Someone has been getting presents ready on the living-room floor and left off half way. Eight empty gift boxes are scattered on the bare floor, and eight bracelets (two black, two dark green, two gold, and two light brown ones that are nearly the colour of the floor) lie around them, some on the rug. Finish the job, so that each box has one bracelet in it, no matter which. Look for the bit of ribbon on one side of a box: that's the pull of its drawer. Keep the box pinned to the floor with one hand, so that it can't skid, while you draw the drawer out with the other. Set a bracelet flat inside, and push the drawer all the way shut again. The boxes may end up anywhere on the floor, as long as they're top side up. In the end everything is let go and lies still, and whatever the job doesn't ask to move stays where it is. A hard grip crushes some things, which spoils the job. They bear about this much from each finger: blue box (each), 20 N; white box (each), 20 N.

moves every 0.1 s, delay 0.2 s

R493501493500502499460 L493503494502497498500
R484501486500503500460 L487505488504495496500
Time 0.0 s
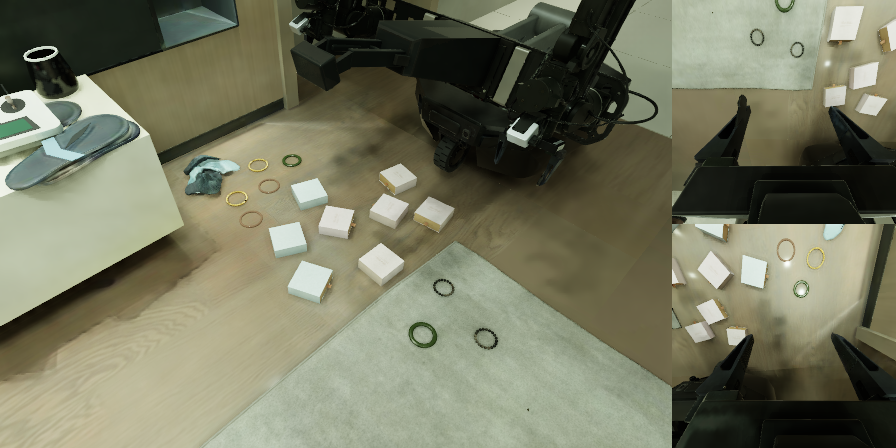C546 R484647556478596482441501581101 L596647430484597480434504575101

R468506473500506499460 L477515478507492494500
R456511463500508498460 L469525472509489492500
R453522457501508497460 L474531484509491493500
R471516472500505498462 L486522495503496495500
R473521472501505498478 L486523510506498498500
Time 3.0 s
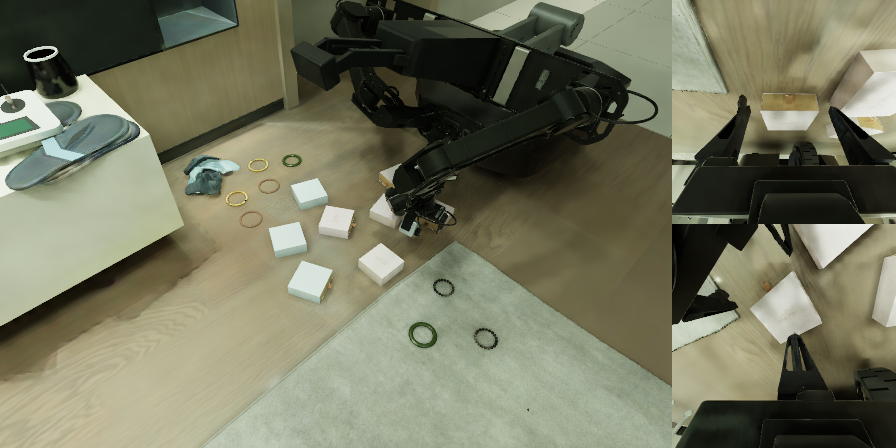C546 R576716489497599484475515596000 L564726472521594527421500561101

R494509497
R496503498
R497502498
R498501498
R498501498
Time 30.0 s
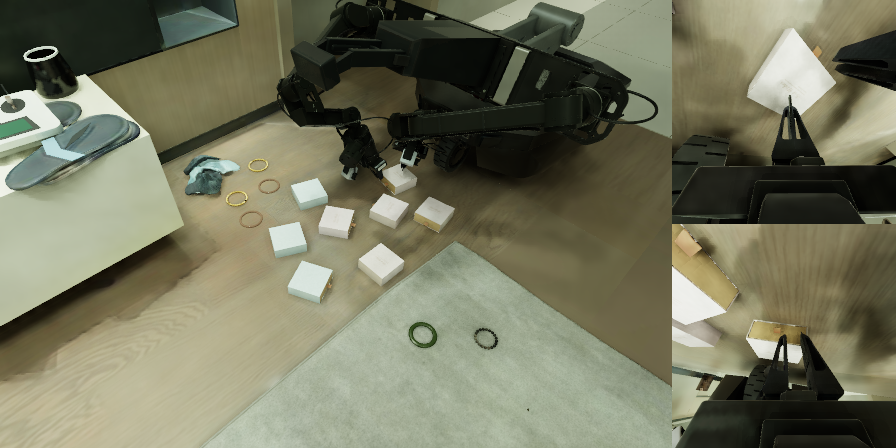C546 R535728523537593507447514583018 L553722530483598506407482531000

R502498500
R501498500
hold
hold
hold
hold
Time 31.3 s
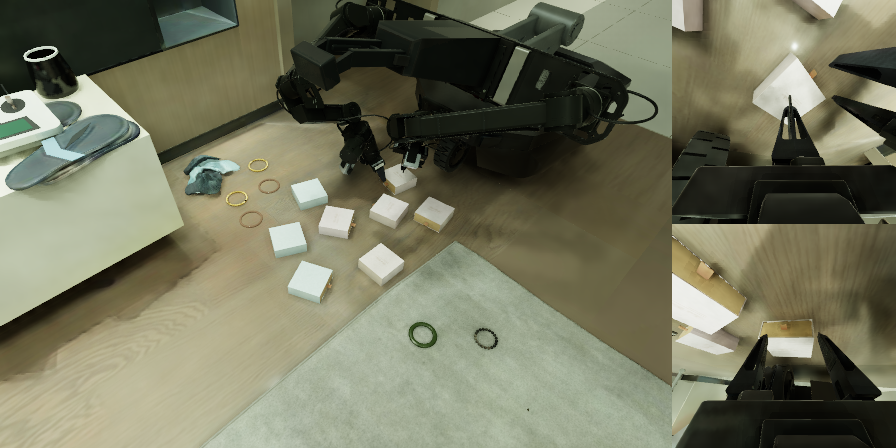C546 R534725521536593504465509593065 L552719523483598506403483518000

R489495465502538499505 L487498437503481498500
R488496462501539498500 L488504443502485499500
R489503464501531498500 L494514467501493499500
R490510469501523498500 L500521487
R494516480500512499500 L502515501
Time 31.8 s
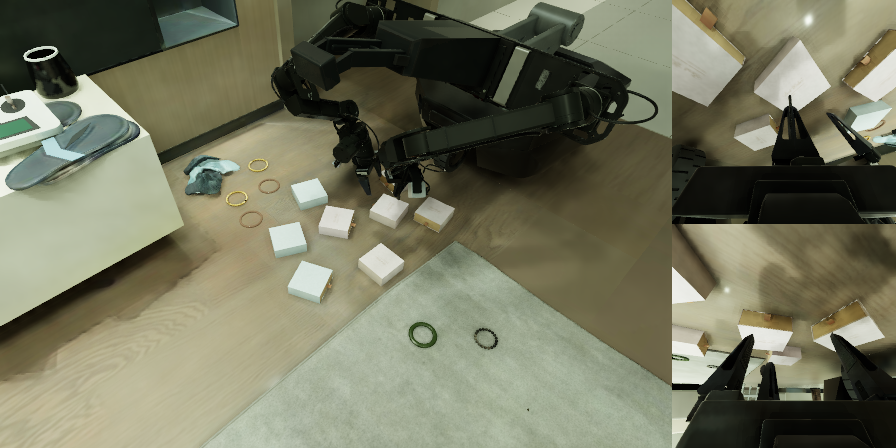C546 R529721504531594486540500592099 L542719488482598504404484478000

R496520491 L502506503
R499516501 L500501503
R498508502 L499500504
R499503501 L499500503
R498502500 L500501503
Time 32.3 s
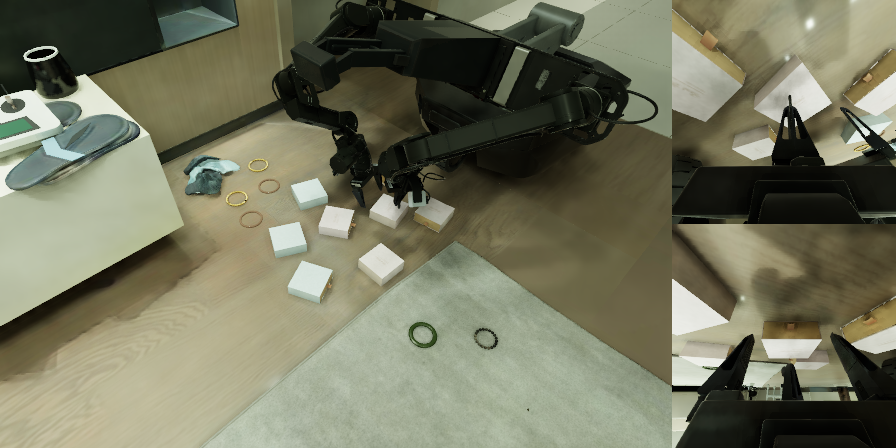C546 R527726497530594482554499584099 L543723486483599504404485477000

R498502500 L501501503
R498502500 L501500502
R498502500
R498502500
hold
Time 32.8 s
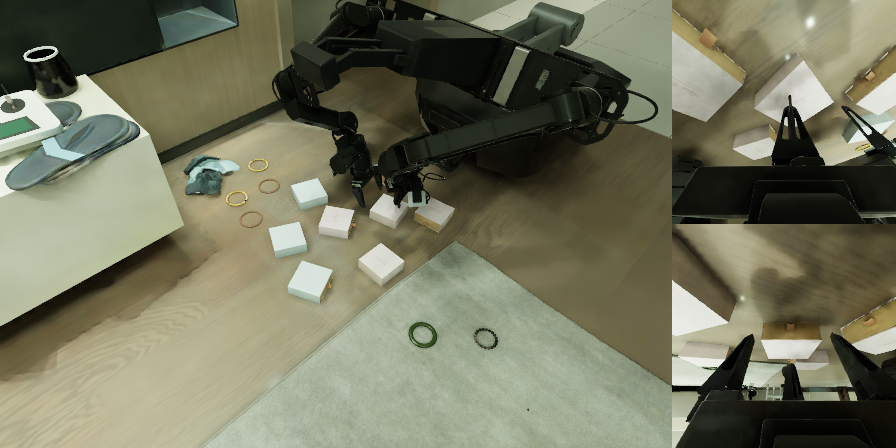C546 R527727497530594482554499584099 L543723487484599505404485478000

hold
hold
hold
R502511498500499500460 L499506501
R504521496500499500460 L499513501
R504521498501500501460 L501514500
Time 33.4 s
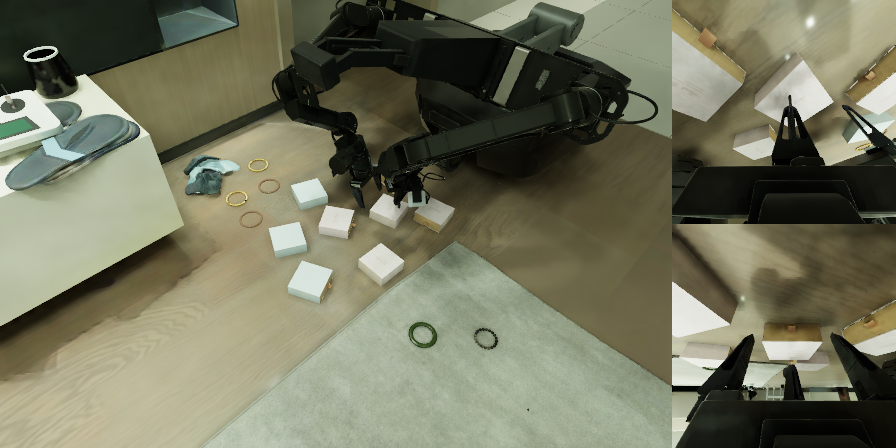C546 R526727496530594482554499584092 L543724487483598505404485478000

R504515499501500501460 L502512498
R502507499500500500460 L501508499
R500502499500500500471 L500507499
R499500501500500500486 L501506499
L501506499
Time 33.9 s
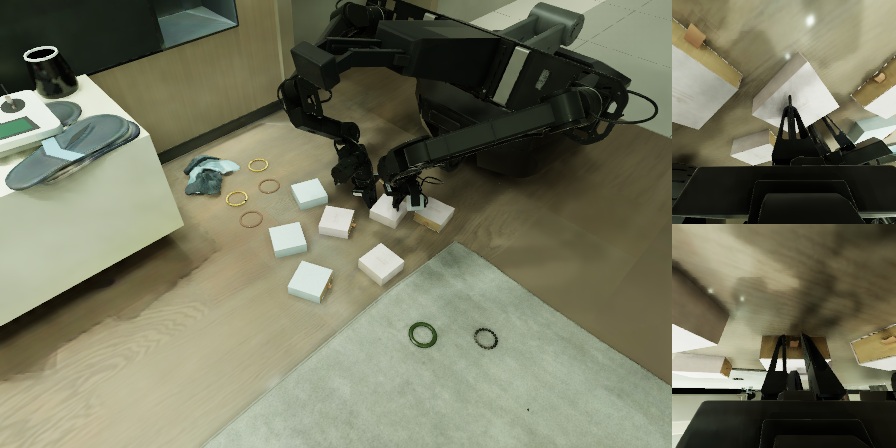C546 R528734495530594482553499585015 L542727488483598505404485478000

R494499504 L501506498
R488499507 L501506498
R478499514 L502506498
R471499518 L502506498
R467499521 L502506498
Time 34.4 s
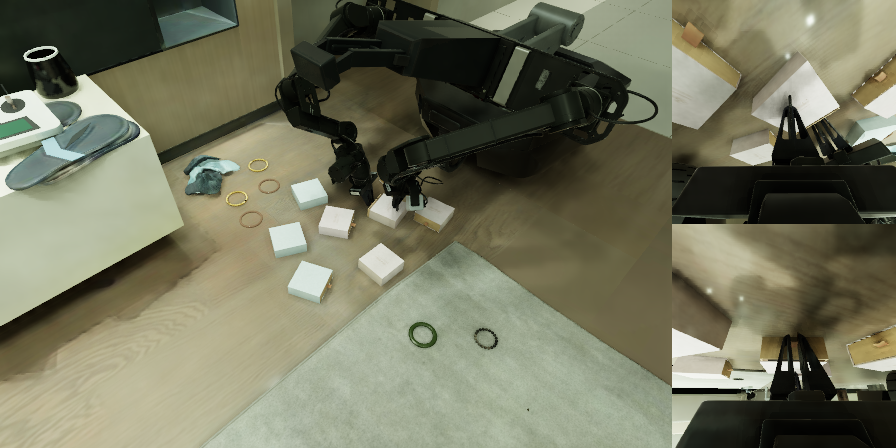C546 R525734497530594482553499585009 L542727488483598506404485478000

R467499521 L502506498
R474499516 L502506498
R481499513 L502506498
R493500505 L501500498
R501500499 L500495497500498500500
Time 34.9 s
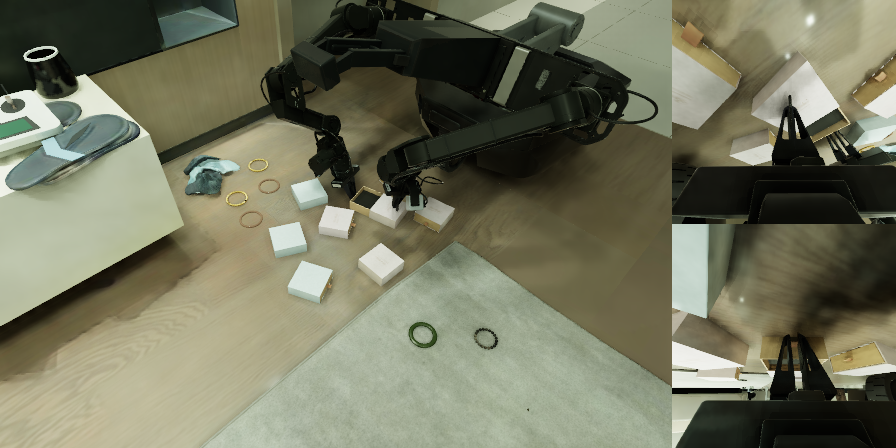C546 R513734506531594482553499585009 L542727488483598506404485478000

R503500497 L501496497
R502499498 L501498498
R501499498 L500499498
R501499498 L500499498
R501499498 L500499498
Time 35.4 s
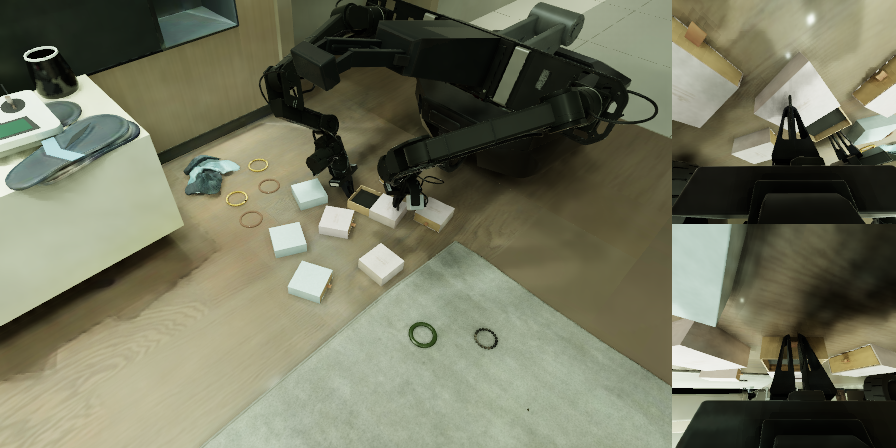C546 R511734507530594482553499585009 L542727488483598506403485479000

R501499498 L500499498
hold
hold
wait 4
R498490501500500500540
R496479502500500500540
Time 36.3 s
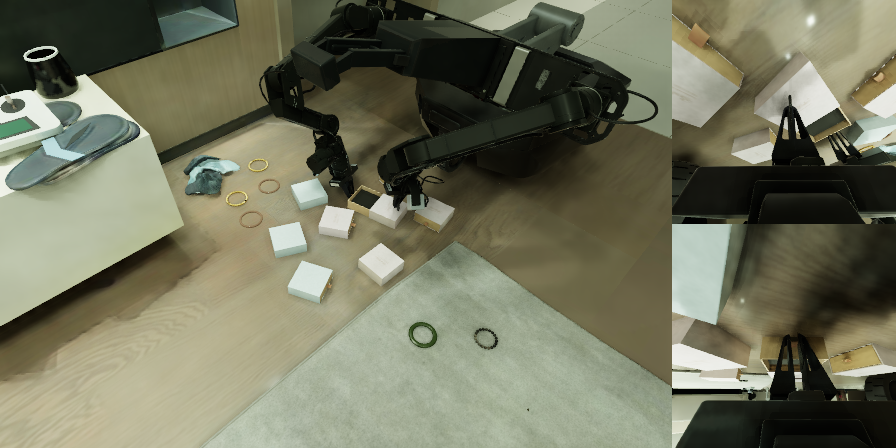C546 R511734506530594482553499585009 L543727488484598506404485478000

R490476507501502501540
R484480511502504501540
R468488524503507502529
R450495534504510503513
R438500543506512504500
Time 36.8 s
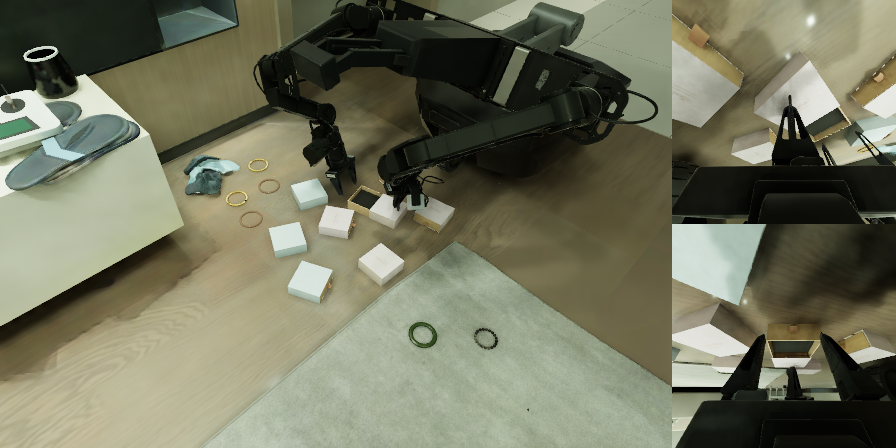C546 R507726508529594481557499582076 L543727488484598506404485478000

R437500544506512504500
R436500545506512504500
R435500544505512504500
R434500543505512505500
R433500542504512505500
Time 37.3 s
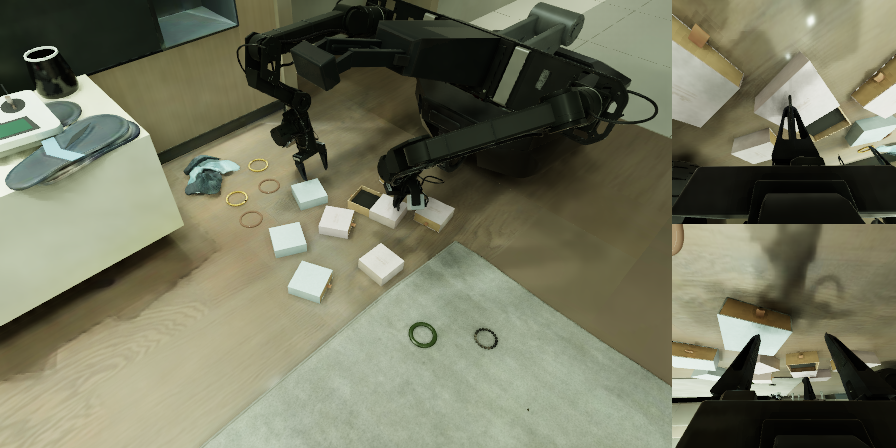C546 R479725526522596482573497569084 L543727488483598506404485478000

R435500543504512504500
R435501545505513505500
R440506541504511505500
R447512537503508503500
R468518523502504502500
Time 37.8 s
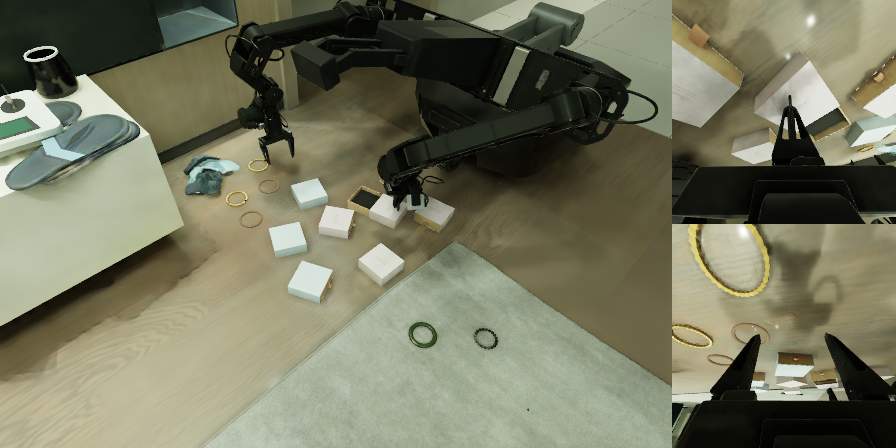C546 R451725543513598483585498553084 L543727488483598506404485478000

R485522511
R498515503
R500506502
hold
hold
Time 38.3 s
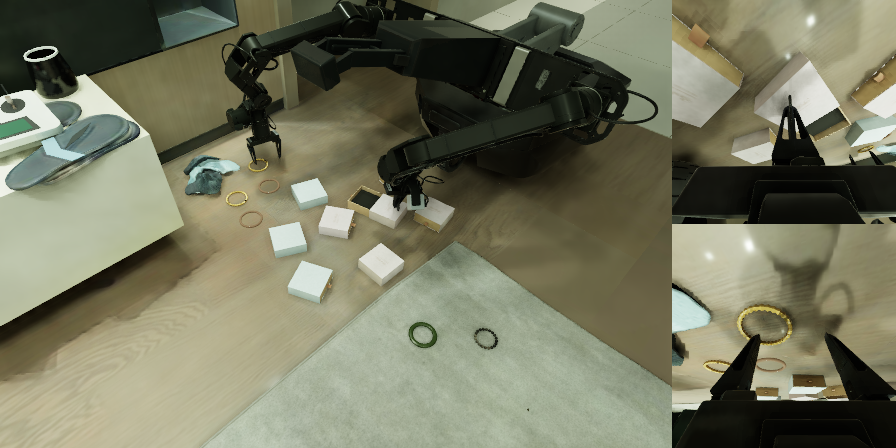C546 R438733553509598484589499546084 L543727488483598506404485478000

hold
hold
R497506501501500500460
R494512500501500500460
R496512499500500500460
R501509500500500499460
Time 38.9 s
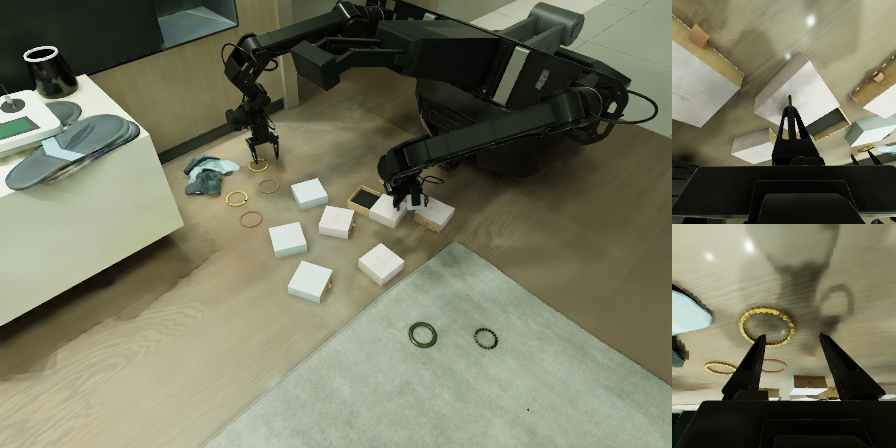C546 R437734553509598485589499546060 L543727488483598506404485478000

R502505500500500499462
R501503500500500500479
R502502501500500500494
R503501501500500500494
R502491501500500500494
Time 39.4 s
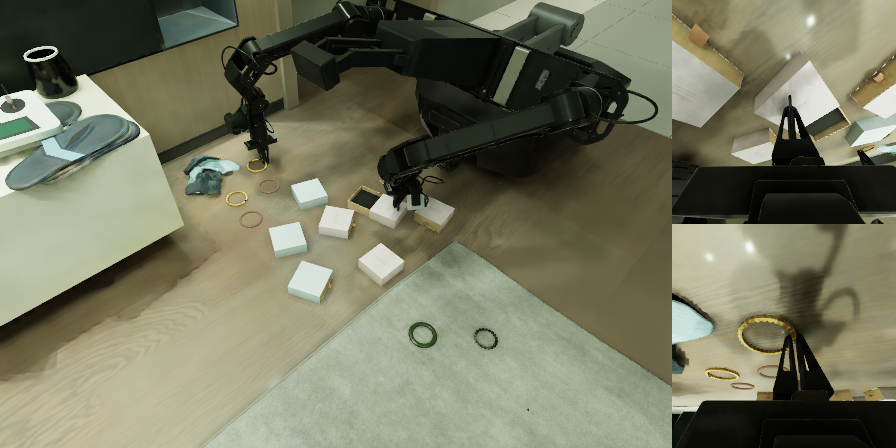C546 R436736552509598485589499546006 L543727488483598506404485478000

R501481501
R506473497501494501494
R510469495502488502494
R532477485502482502494
R551485475502478501494
